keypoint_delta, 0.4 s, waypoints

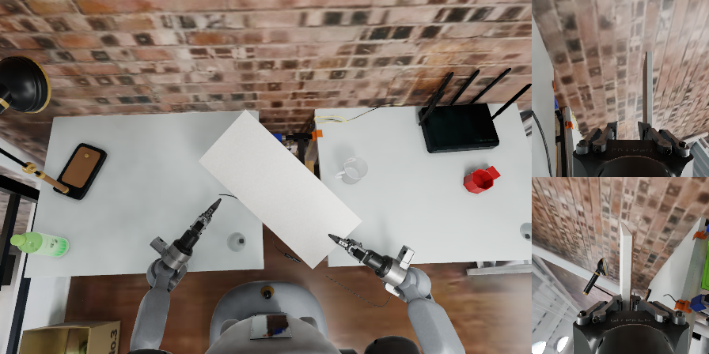R 198 992 137, -86 -16 48, 6 91 41, 12. L -153 1005 244, 61 -27 75, 2 -94 -35, 31. Camera 1148, 0 95 31, 100 0 0

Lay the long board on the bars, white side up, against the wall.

R423564501562518582564498566 L500500500500495499500504502
